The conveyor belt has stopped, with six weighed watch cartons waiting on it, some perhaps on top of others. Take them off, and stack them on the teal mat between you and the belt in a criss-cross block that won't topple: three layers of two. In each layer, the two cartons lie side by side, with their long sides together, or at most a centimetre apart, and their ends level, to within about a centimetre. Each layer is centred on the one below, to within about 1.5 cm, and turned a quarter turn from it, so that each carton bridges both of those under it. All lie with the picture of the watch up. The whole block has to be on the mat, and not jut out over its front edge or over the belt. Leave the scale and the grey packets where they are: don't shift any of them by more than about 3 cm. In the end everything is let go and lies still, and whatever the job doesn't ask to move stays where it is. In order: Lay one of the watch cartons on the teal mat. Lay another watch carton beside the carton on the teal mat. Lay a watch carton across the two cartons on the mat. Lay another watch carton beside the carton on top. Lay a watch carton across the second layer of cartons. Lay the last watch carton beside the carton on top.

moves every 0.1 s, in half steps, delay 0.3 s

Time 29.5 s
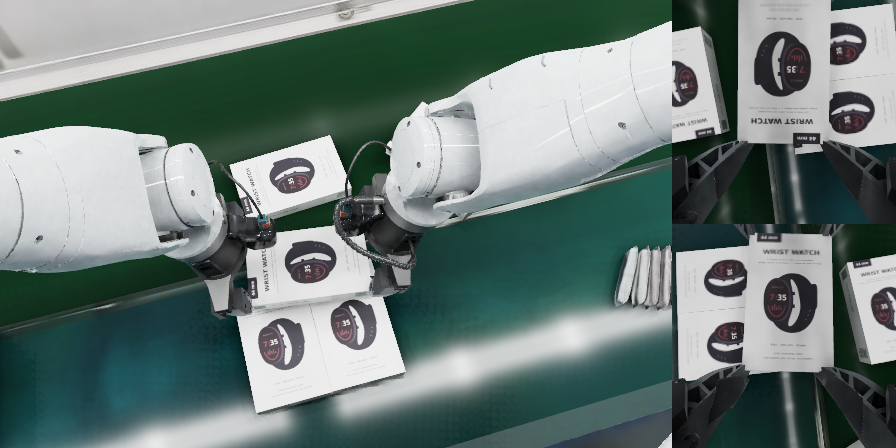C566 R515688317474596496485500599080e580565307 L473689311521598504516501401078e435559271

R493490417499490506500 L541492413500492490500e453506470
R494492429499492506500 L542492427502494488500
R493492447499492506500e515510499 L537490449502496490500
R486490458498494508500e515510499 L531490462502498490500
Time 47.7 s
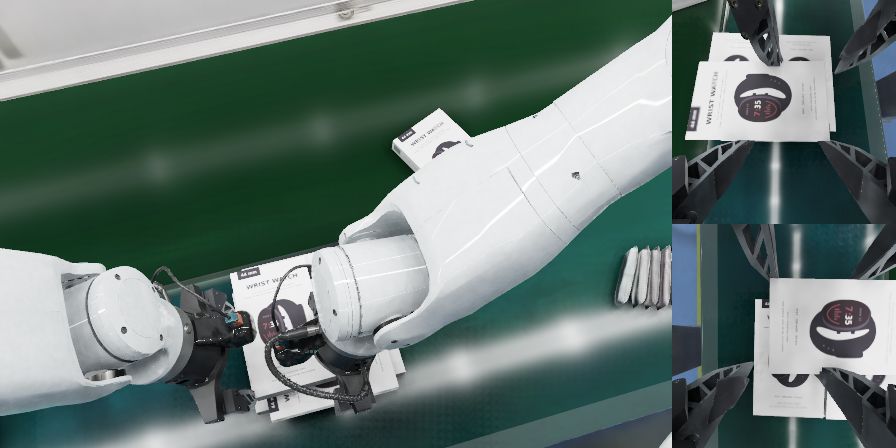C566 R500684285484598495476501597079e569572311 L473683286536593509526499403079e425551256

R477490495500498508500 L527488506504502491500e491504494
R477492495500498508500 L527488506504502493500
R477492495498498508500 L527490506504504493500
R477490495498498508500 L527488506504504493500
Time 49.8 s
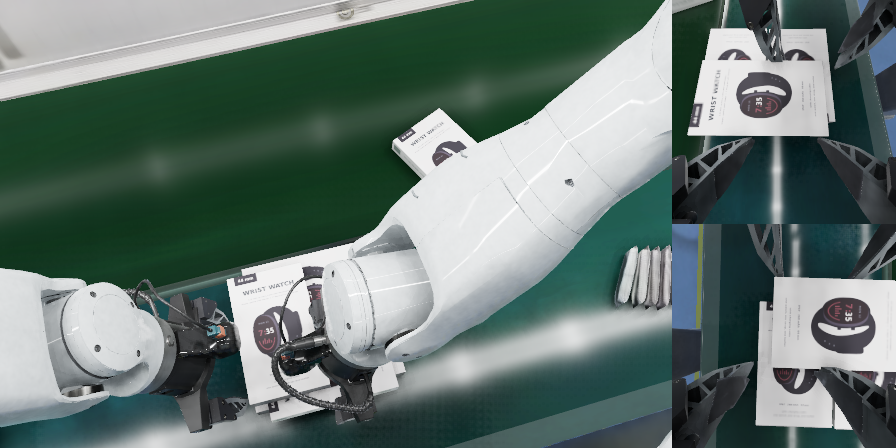C566 R502684284480598493474501596079e569567309 L471684286539591510526499403078e422552255

R567482590504486499500 L571482562503484495500
R575490600502484500500 L578492568503482495500
R582496607502484498500 L585498571503482495500
R583498610502484498500 L587500574503482495500e519542553
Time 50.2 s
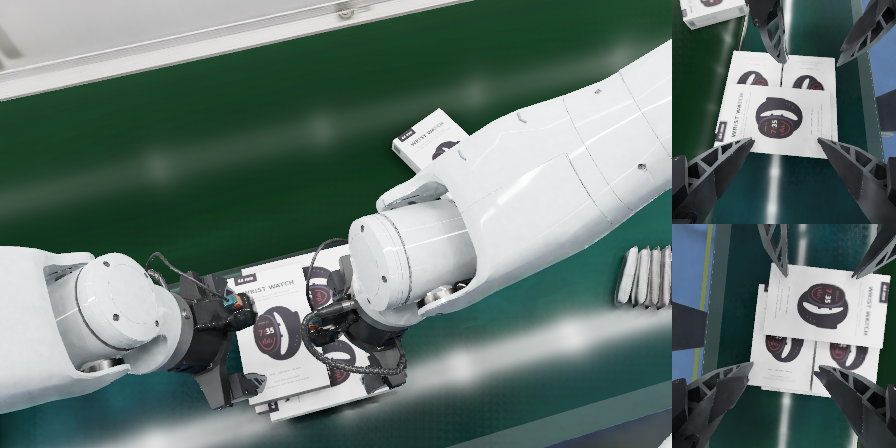C566 R511678295481598492463501593079e578560305 L480677294540590515536500407078e423552255

R582498607502484498500e542504484 L589500574504480493500e519548553
R583498610502484498500e539512490 L591500574504480493500
R580500607502482498500 L589502574503480495500
R582502607502482498500 L588502576505480495500
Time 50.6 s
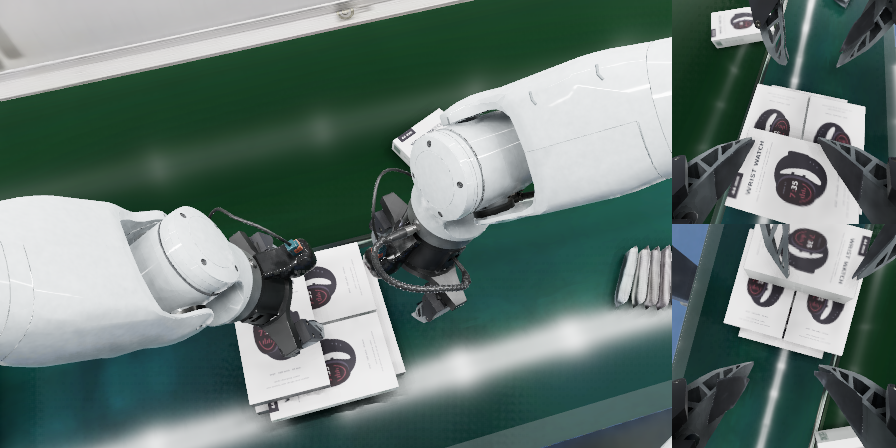C566 R527677315483598489449501586079e587558301 L496677309540589523550500413078e428558265

R580510605502482498500 L588506576505480495500
R582516605502482498500 L588512576503480495500e553556548
R581522601500482498500e501548523 L588520576503480495500e562560546
R581528601500482498500e496558528 L588524576504478493500
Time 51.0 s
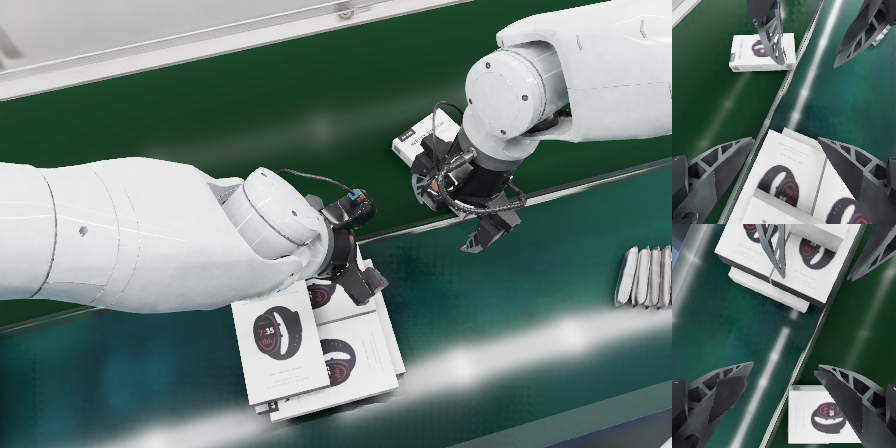C566 R542677336485598488436500577079e591562301 L513678325538587532563500422078e438566276

R568532592502484498500 L579526570505480495500
R562534583502486498500 L570528564505482495500
R549530566500486498500 L561526552503486497500e576532518
R545528557500490498500 L550524543502488498500e573522511
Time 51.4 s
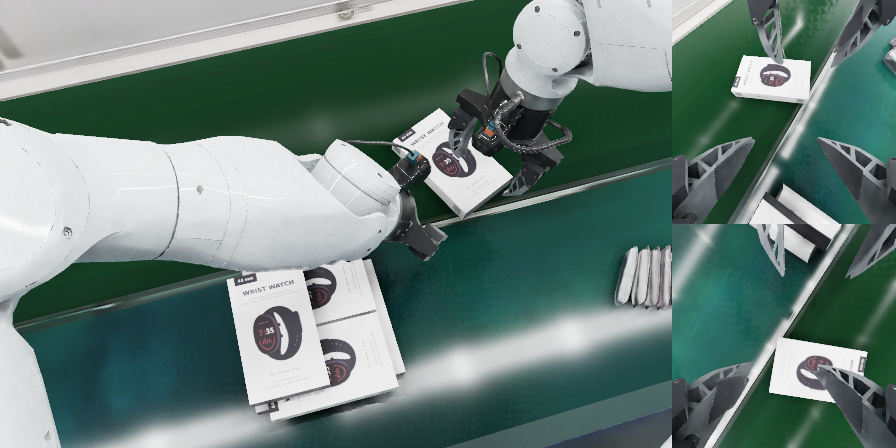C566 R557682356487598487426499567079e589571305 L529682340536585540574500433078e452576284

R532522542500492498500 L531518535504490501500
R524516530500494498500 L521516525502492498500
R511508515 L512508513
R503504505 L503504503e512498501
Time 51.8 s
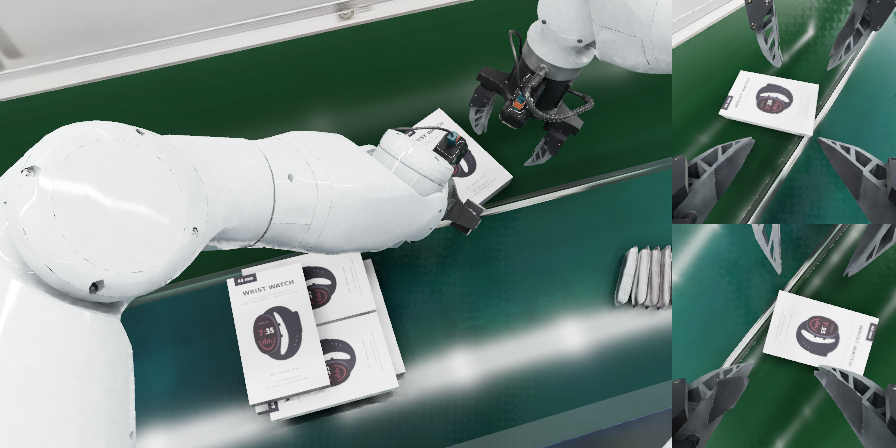C566 R566686368489598486420500560079e585580310 L540687349534583544580500440078e464582287

Le508494500
hold
hold
hold
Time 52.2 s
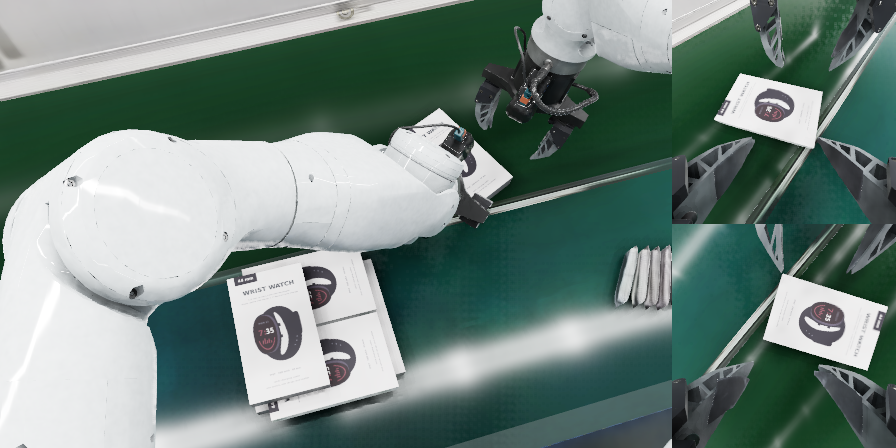C566 R567687369490598486419500559079e583583311 L541688351534583545581500441078e467584287

R494500501500510500500 L506502491500510502500
R487502501500520500500 L512502484500518502500
R481506502500526500500 L513506476500526500500
R479508504500532500500 L514510470500534500500
R483528503500526500500 L509530475500526502500e514504501
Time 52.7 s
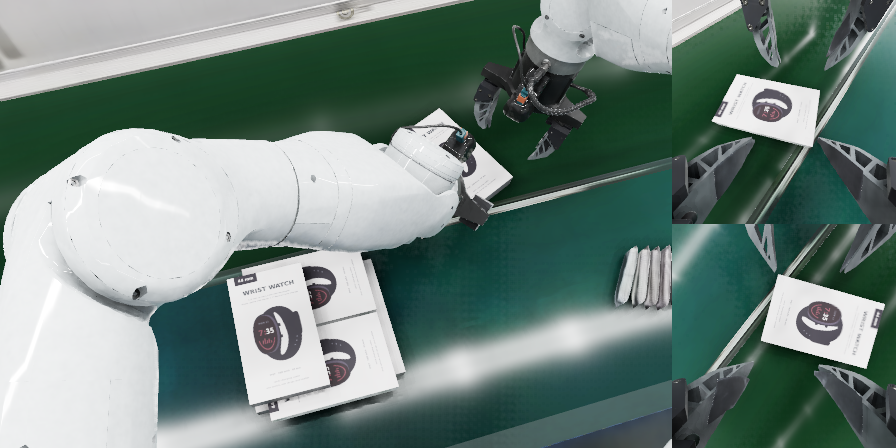C566 R566688370489598487424500565079e583583311 L542688349536583543577500436078e468584287

R487544501498518500500 L503544486500516502500e520518502
R494546499498508500500e476526509 L502546492500510500500
R498540498e476520507 L500540500
R498522491 L509522506
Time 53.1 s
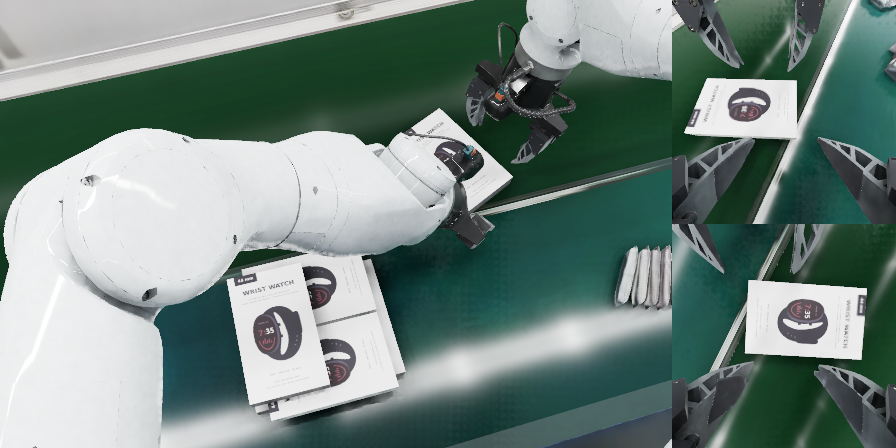C566 R562692371486598489437500578079e582585311 L545693345543583535563500422078e469585287

R486508487 L516506510
R478500489 L518494510
R473500490 L521488508
R473492490 L519476506
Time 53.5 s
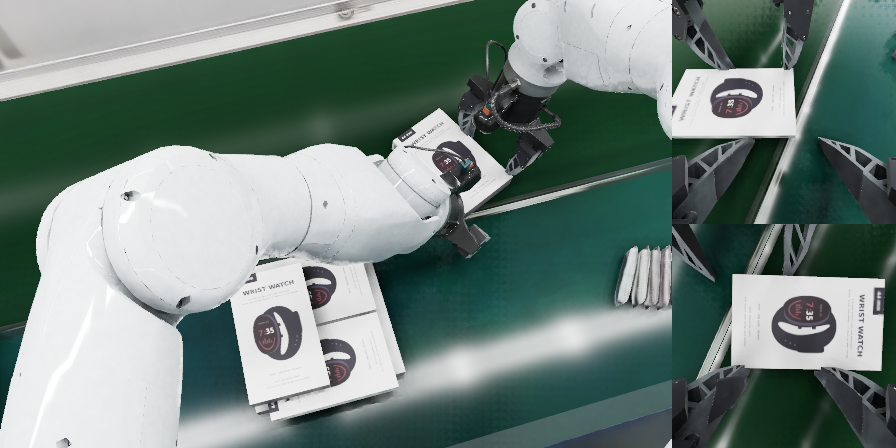C566 R560698369486598489438500578079e579588312 L546697345544583535562500422078e471588287

R473482490 L517466506
R475470493e490470498 L519454506
R477464493e493466496 L521448508503502495500e503466497
R479476493 L521460508503502495500
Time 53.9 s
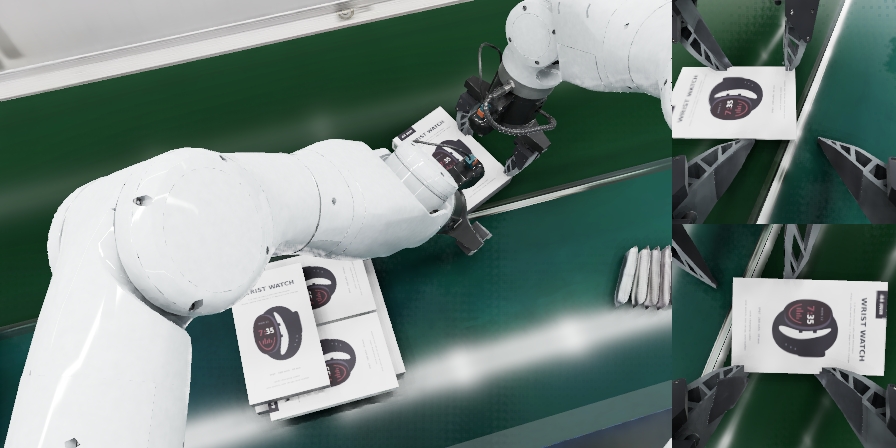C566 R560696369489599490438501579079e578585312 L546696346542585534562500422079e473587287

R477492491499496506500 L521474507
R478502489497498505500 L522484505
R478502489497498505500 L522484505
R477502491499498506500 L519484506503500495500
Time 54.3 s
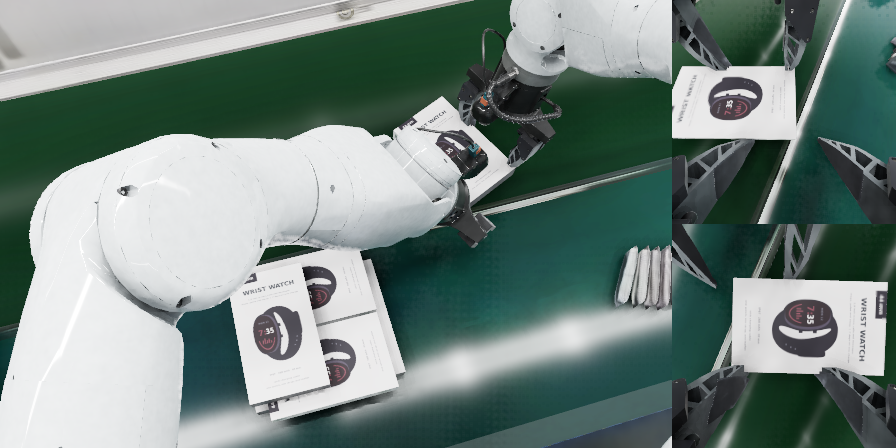C566 R560691369489599490438501579079e578581312 L546692346542584533562500422079e472584287

R475502491499498506500 L519484506503500495500
R477502491497498505500 L519484506503502495500
R477500491497498505500 L521484507503502495500
R477502491499498506500 L519484508503502495500
